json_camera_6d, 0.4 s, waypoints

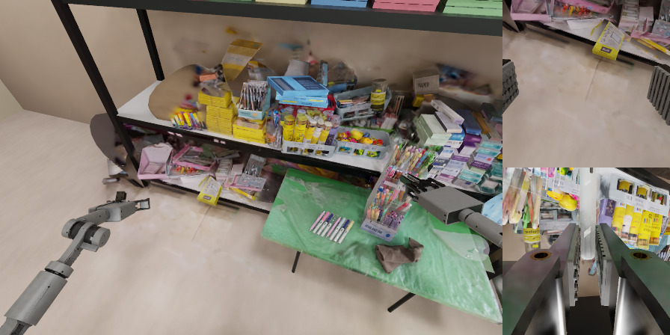R 504 37 772, -13 -40 91, -97 24 -4, 10. L -434 128 908, 1 -7 100, 100 -3 -1, 81. Base. Camera 957, -1 -71 -71
{"right": {"position": [0.504, 0.037, 0.772], "rotation": [0.205, 0.883, 0.422, -0.970, 0.242, -0.036], "gripper": 0.010}, "left": {"position": [-0.434, 0.128, 0.908], "rotation": [-0.029, -0.997, -0.067, 1.000, -0.028, -0.014], "gripper": 0.081}, "base": [0.000, 0.000, 0.000]}

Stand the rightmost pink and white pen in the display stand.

{"right": {"position": [0.581, 0.033, 0.806], "rotation": [0.022, 0.860, 0.510, -0.999, 0.003, 0.039], "gripper": 0.000}, "left": {"position": [-0.434, 0.128, 0.908], "rotation": [-0.030, -0.997, -0.065, 0.999, -0.029, -0.014], "gripper": 0.081}, "base": [0.000, 0.000, 0.000]}
